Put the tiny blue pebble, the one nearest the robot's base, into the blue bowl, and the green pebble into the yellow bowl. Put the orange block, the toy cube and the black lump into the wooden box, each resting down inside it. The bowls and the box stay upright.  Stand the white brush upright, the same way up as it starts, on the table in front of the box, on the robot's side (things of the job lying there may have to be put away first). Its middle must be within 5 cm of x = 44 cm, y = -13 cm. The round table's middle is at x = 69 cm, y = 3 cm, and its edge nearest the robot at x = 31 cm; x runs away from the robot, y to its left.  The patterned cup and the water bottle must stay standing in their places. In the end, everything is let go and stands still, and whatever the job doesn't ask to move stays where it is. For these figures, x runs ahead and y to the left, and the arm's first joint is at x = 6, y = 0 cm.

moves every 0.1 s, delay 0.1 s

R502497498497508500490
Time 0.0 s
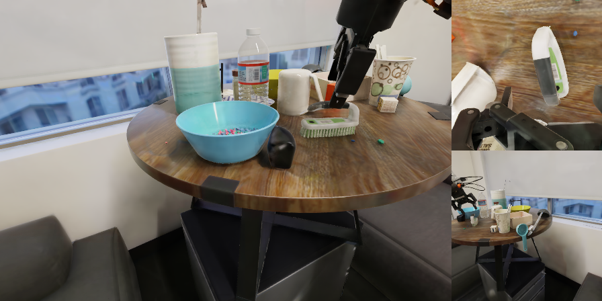C528 R548533350495594533470530410085e644439259

R505493495494515499490
R508493491491522499483
R509491490489525499491
R509493489489526500483
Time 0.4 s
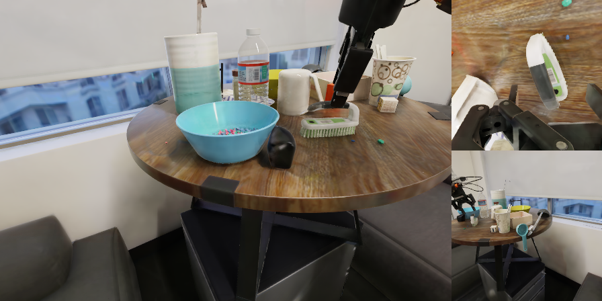C528 R551532348500596528455524414065e644439259

R510495489489527500491
R510497488489527501483
R510498488489527501491
R510499488489527502483
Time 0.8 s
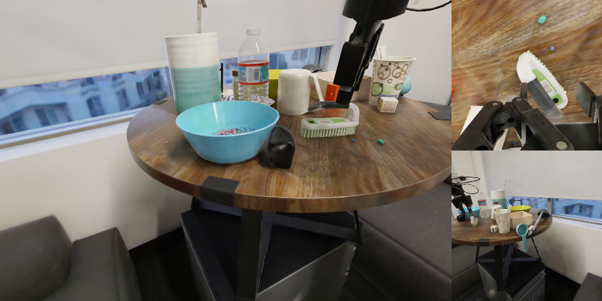C528 R554532345503598517434515426045e643439259

R510499488489527502491
R510500488489527503484
R511500487489527503491
R509505489491524503488
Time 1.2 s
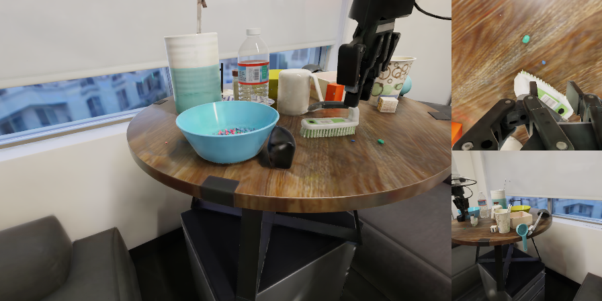C528 R556533342503600508419507442031e642439259

R508509491493520503495
R507515493495514502500
R506518495496509501500
R503518498498505501500
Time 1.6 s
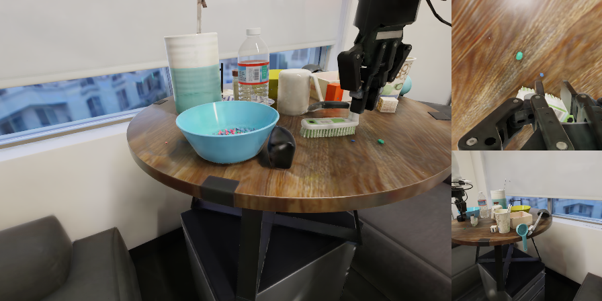C528 R558537339501600501410502457022e642439259

R501516500499504501500
R500512501499503501500
R499510501
R499509501
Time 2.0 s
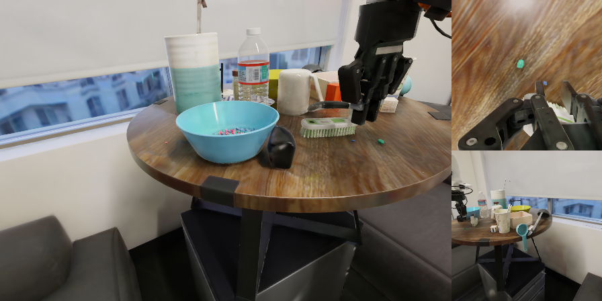C528 R558541339501600501409501458022e641439259

R499510501
R499511501
R499510501
R499507500
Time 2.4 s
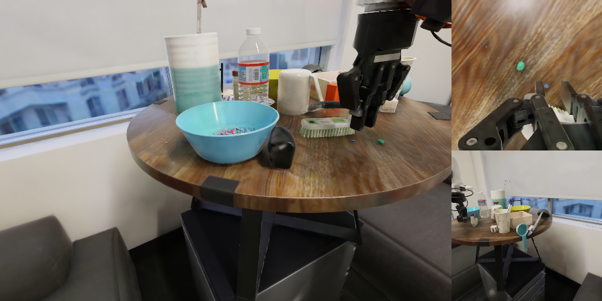C528 R559543339501600500409501459022e640439260

R498503500
R498501500
hold
hold
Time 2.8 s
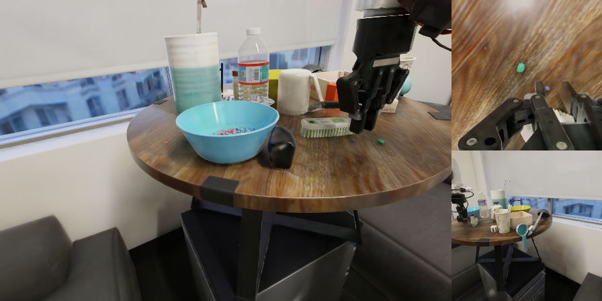C528 R559545339501600500409501459022e640439261

hold
hold
hold
hold
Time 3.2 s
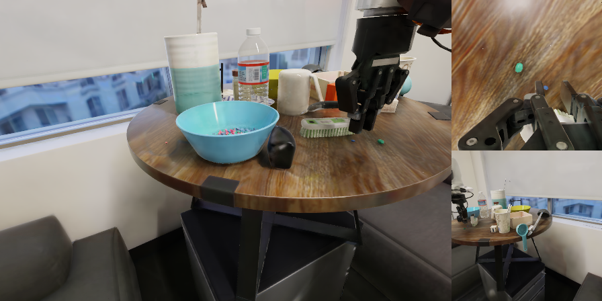C528 R558545339500600500408500460022e640439260

hold
hold
hold
R499506503500505500500
R498510505500508501500
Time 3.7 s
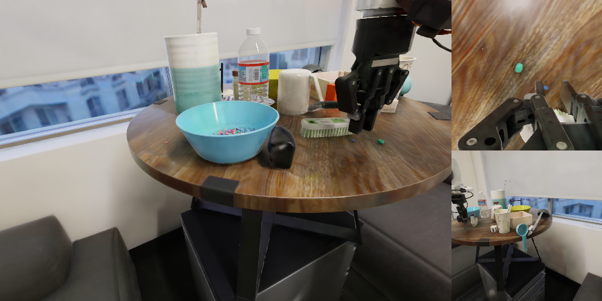C528 R558545339500600500408500461022e639438261

R498511505500508501500
R499513504500506500500
R499512503500504500500
R499511502500503500500
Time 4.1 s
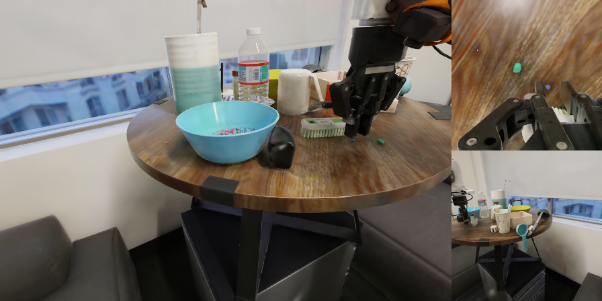C528 R557548341500600500405500468022e637438262

R499508501
R500505500
R500503500
R500503500
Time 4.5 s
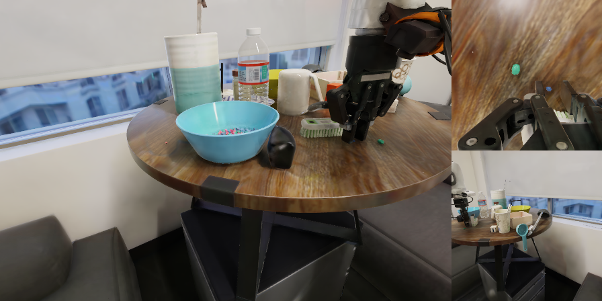C528 R557550341500600500405500470022e636438263

R501503500
R501504499
R501504499
R501505499
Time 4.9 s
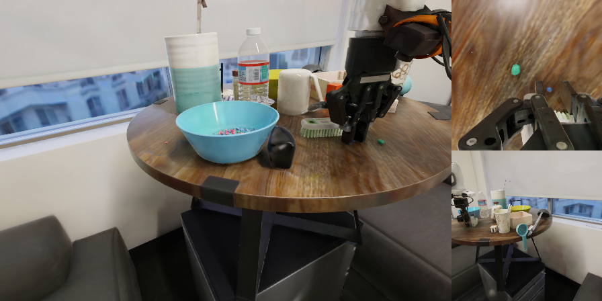C528 R557551342499600500405499470022e636437264

R501506499
R501506499
R501506499
R501506499
R501506499
R501506498
R501506498
R501506498
R501506498
R501506498500500499478
R501506498500500499478
R501506498500500499482
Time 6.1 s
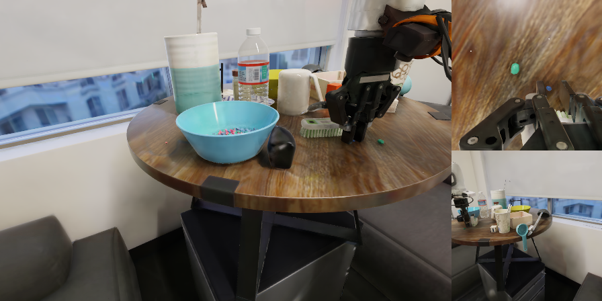C528 R557551342499600501405499470009e636437264

R502507497499500499491
R503507498
R503507498
R503507498
R503507498
R503507498
R503507498
R503507498
R503507498
R503507498
R503507498
R503507498
R503507498
R503507498
R503507498
R503507498
R502497495
R501488493
R496475492499499499496
R491462492
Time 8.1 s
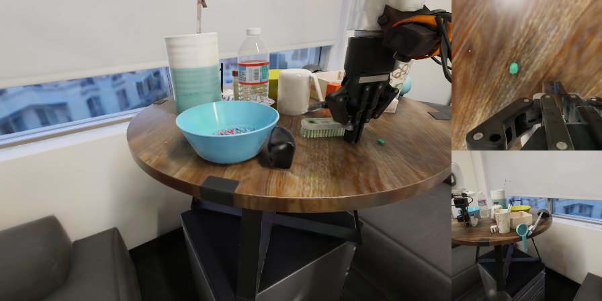C528 R557551342499600501405499470005e636438263

R481453493499497500496
R473449494499497500496
R466453493499497500496
R462458493499497499496
